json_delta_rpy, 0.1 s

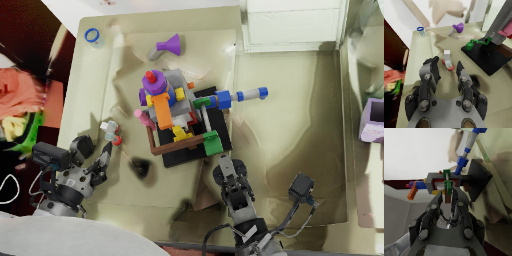R 284 -80 139, 92 40 -2, -2 -1 -100, 22. L 326 206 71, 95 -21 -24, -22 -98 1, 38. Camera 105 -205 847, 31 25 -92, 11 -97 -23

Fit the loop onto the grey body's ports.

{"left": {"position": {"x": 0.1, "y": -0.5, "z": 1.0}, "grip": 0.32}}
